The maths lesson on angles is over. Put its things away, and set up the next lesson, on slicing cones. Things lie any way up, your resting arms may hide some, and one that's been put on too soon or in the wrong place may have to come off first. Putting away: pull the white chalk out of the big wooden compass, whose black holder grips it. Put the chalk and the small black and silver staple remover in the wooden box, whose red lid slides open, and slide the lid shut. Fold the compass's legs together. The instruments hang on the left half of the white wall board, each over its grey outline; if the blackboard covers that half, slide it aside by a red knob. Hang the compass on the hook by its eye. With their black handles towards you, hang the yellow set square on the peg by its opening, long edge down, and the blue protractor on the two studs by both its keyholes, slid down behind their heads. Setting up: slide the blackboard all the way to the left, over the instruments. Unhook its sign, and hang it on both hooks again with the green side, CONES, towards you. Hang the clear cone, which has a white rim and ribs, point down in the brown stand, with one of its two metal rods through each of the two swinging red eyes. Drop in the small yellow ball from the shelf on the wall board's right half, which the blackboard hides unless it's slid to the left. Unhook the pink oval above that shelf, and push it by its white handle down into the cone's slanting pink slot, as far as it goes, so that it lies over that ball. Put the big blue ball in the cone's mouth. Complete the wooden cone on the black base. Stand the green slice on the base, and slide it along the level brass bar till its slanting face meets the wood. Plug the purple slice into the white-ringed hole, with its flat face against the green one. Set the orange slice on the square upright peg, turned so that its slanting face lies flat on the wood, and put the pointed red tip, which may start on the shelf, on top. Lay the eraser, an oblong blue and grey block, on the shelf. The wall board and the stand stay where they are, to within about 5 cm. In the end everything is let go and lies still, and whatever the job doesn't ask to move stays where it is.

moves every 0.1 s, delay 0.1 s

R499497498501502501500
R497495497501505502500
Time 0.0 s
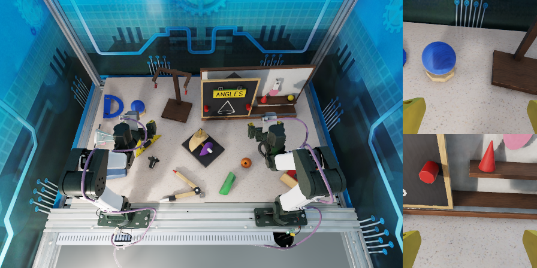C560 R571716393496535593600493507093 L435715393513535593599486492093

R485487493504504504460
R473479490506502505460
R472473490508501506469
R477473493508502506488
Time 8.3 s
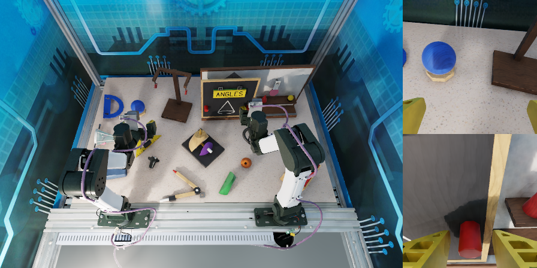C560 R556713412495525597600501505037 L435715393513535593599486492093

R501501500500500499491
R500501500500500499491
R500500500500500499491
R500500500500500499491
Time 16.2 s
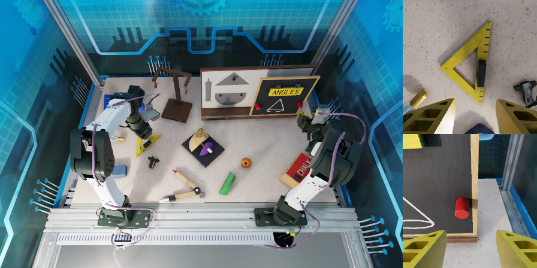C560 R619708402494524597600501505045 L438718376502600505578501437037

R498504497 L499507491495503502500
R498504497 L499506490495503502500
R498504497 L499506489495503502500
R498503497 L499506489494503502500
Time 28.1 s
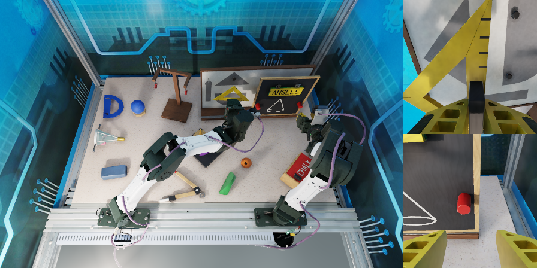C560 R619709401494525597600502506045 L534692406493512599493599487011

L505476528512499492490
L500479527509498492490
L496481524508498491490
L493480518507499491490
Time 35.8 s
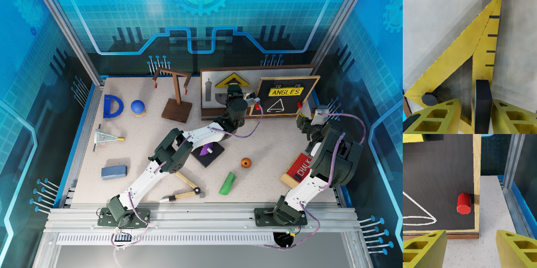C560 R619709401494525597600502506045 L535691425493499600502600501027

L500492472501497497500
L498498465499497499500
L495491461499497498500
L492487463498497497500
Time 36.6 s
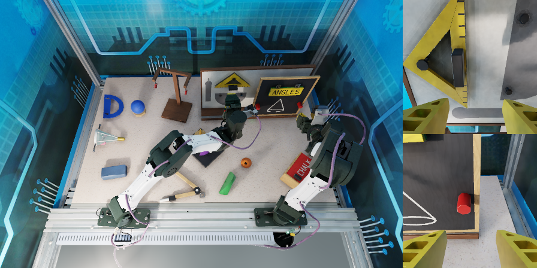C560 R619709401494525597600502506045 L532696414493504600500600496049

L436460472494486484500
L429457473494485481500
L421463476493483481500
L416472477492482483500
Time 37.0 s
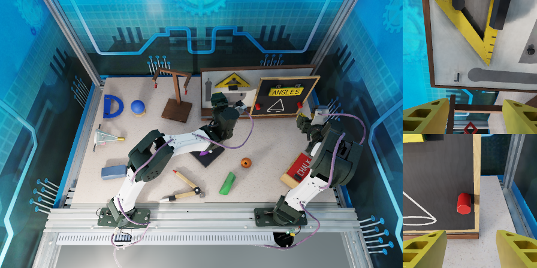C560 R619709401494525597600502506045 L515685405486512598517598491049

L415481479490482484500
L416488478489482485500
L416491481489482485500
L417494482489483484500
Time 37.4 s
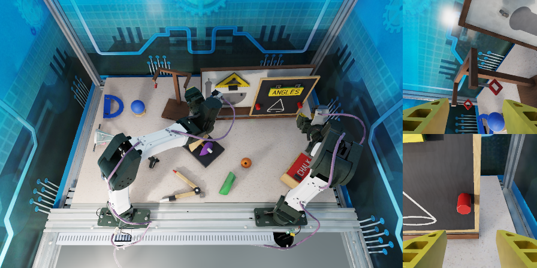C560 R619709401494525597600502506045 L494676401475520595535593489049

L422499485490485485500
L428502487491486486500
L444506488491490489500
L456508489492492491500
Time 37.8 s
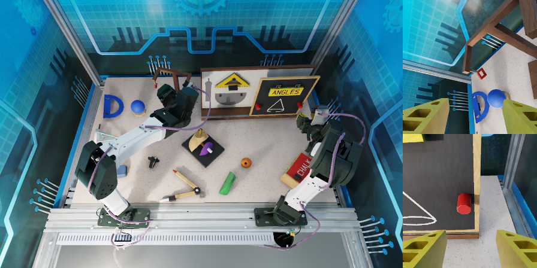C560 R619709401494525597600502506045 L469672400464531588553584492049

L463509489492494492500
L464508490493494493500
L468508490493494493500
L473508490493496492500
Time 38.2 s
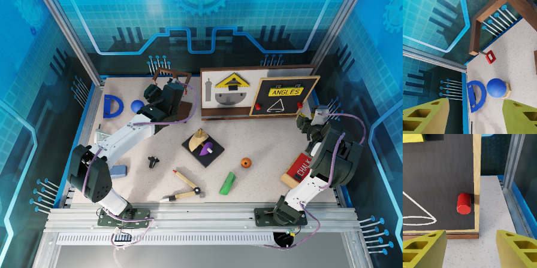C560 R619709401494525597600502506045 L456674400461541583563577492049

L467511493493495490500
L458513495492493487500
L444513501492490484500
L438513505493488482500
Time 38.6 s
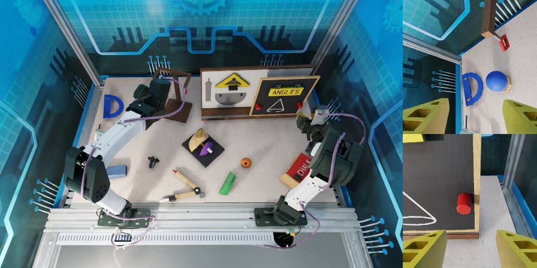C560 R619709401494525597600502506045 L447677401461548579570571492049

L438520509492488482500
L441526512491488482500
L447535517490489482500
L450544520488489482500
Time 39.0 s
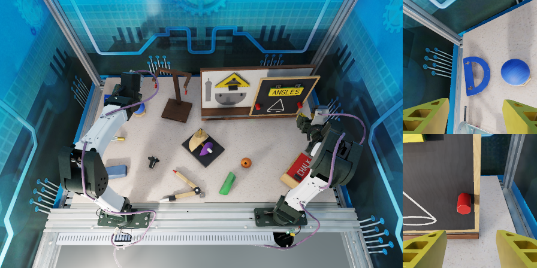C560 R619709401494525597600502506045 L420684406458560568583556502049

L454548520488489482500
L455547522489489483500
L459543523491489484500
L461541524491490485500
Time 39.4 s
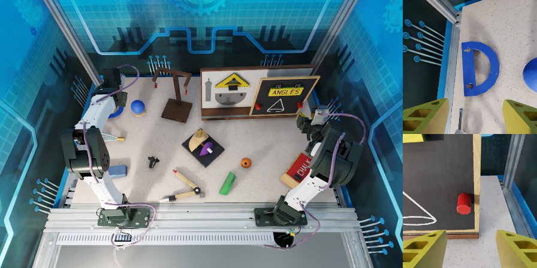C560 R619709401494525597600502506045 L403698413460572557590544508049

L470534520493491488500
L477529516494493490500
L486522510495495492500
L490517509496496494500
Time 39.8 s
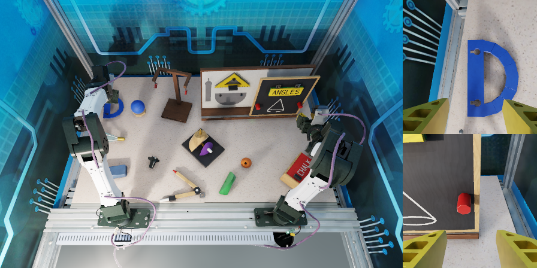C560 R619709401494525597600502506045 L389710421463579549593534516049

L491520509496497495500
L490526509495497496500
L492527505495498497500
L494524502495498497500
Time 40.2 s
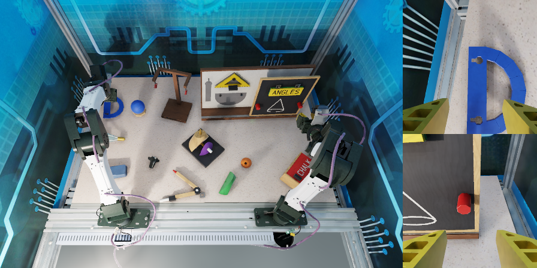C560 R619709401494525597600502506045 L384716427465581548594530518049

L498513499496498498500
L499504500
hold
hold
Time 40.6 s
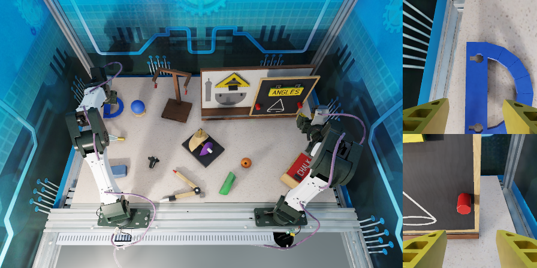C560 R619709401494525597600502506045 L383721427466582546594529518049

L501502498
L501502498
L501503497
L501505495497499499500
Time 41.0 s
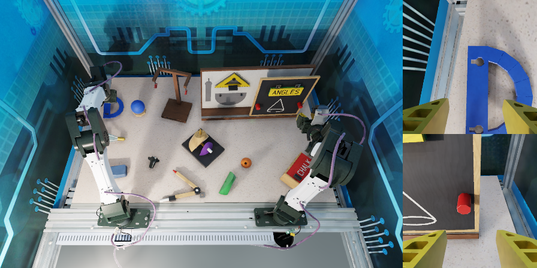C560 R619709401494525597600502506045 L383719428466582547594529519049

L502506495496499499500
L502506495496499499500
L502506495496499499500
L502506495496499499500
L501506495497499499500
L501505495497499499500
L501503496
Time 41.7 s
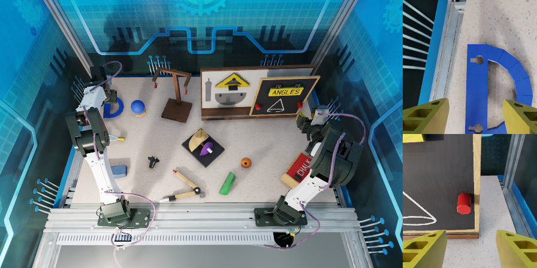C560 R619709401494525597600502506045 L383720428466582545594528519049

L501503497
L501502498
L501502498
L501501498
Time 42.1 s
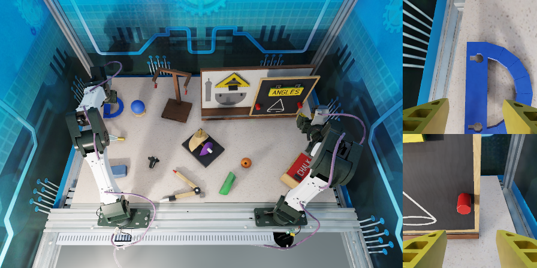C560 R619709401494525597600502506045 L383721427467583545594528519049

L501501498
L501502498
L501502498
L501502498
L501502498
L501501498
L499505503500500501500
L497509507501501501500
L494519512
L491523516
L491517516502501501500
L490512515503502501500
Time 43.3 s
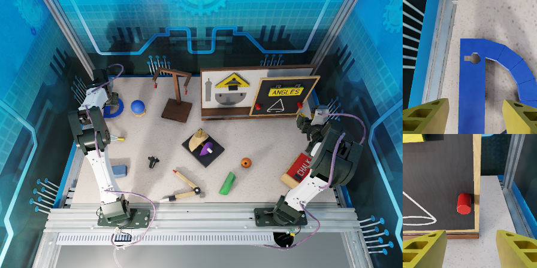C560 R619709401494525597600502506045 L382728429467584542594528518049

L491506515504502501500
L492505515504502502500
L493506514503502502500
L494506512502502502500
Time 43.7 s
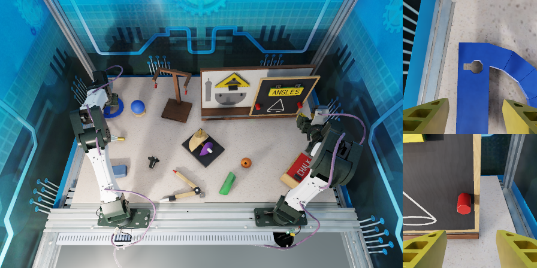C560 R619709401494525597600502506045 L380732431467584543594527519049

L494505510502503502500
L494504510502503502500
L494501508502502502500
L494502509502502502500
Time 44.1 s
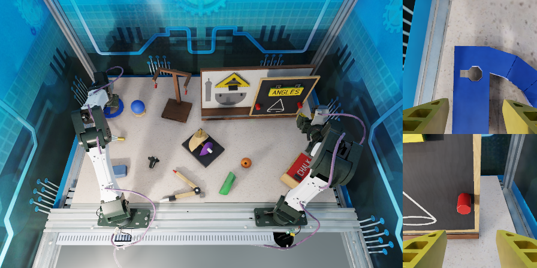C560 R619709401494525597600502506045 L379735433467585542594527519049

L495503509502502502500
L495502508502502502500
L496501507502502502500
L496498506502502502500
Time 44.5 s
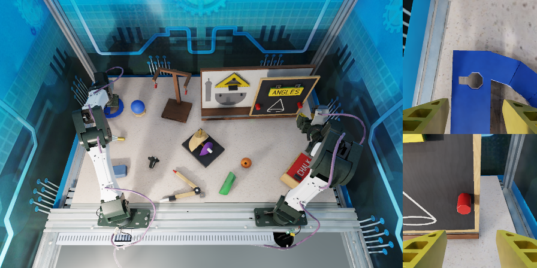C560 R619709401494525597600502506045 L379737434467585542594527519049

L496497506502502502500
L496496506502502502500
L497498505502502502500
L497499504502502502500
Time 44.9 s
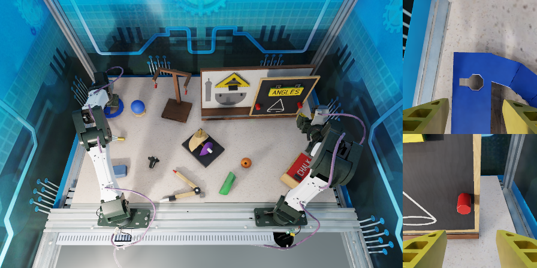C560 R619709401494525597600502506045 L379737434467584543594527519049

L497499504502502502500
L497499504501502502500
L497499503501502502500
L497500503501502501500
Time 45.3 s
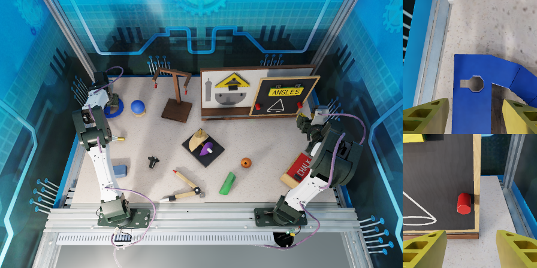C560 R619709401494525597600502506045 L378736434467584543594527519049

L497500503
L497500503501502502500
L497500503501502502500
L498500503501502502500
L497500503501502502500
L497500503501502502500
L498500503501502502500
L497500503501502502500
L497500503501502502500
L497500503501502502500
L498500503501502502500
L497500503501502502500
L498500503
L498500502
L498500502
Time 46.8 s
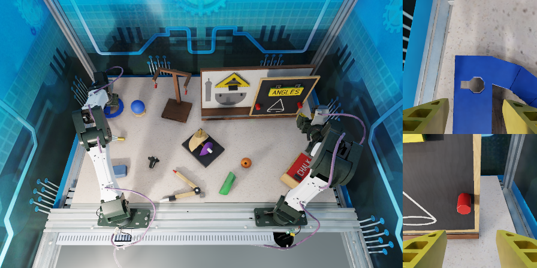C560 R619709401494525597600502506045 L378736435467584544594527519049

L498500502501502501493
L498500502501502501493
L498500502501502501486
L498501502501501501486
L499501502500501501486
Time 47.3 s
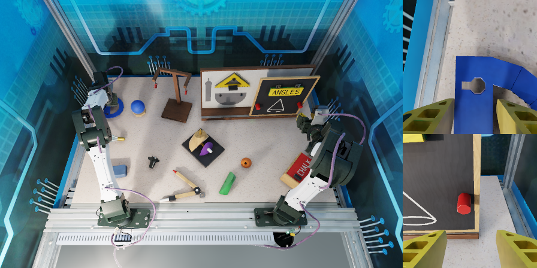C560 R619709401494525597600502506045 L378736435467584544594527519038

L499501501500501501486
L499501501500501501493
L500501501500501501493
L500501501500501501493
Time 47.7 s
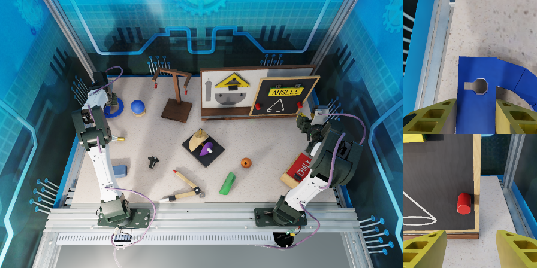C560 R619709401494525597600502506045 L378736435467583544594528518032

hold
hold
hold
hold
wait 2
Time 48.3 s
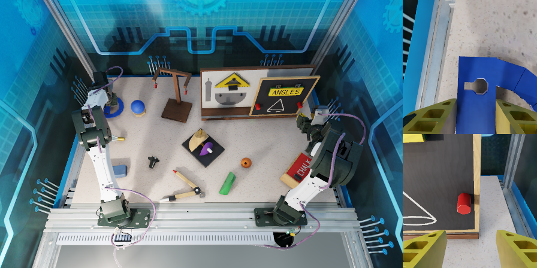C560 R619709401494525597600502506045 L378736435467583544594528518032

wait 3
L500502499
hold
L500502499
L501502499
L500502499
L500502499
L501502499
L500502499
L501502499
L501502499
L501502499
L501502499
L500502499
L500502499
L500502499
R490491500505496496500 L502492493497500499490
R480482500509492492500 L503483487495500498490
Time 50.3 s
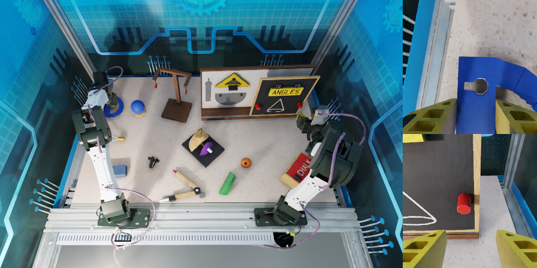C560 R619709401494525597600502506045 L378736435467583545594528518032

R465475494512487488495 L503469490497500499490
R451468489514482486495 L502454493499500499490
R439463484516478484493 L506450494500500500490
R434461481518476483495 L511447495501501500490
